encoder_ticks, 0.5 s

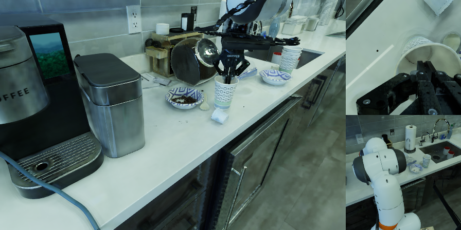R joints 10 15 -3 -114 1 130 34, 601 68 105, 0 -1 -100, 47 88 0, 8. Camera 91 566 404, 74 -40 -55, -46 -89 2
2159,2221,2010,756,2058,3527,2431,8

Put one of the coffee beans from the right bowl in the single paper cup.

2157,2247,2012,759,2065,3548,2427,23
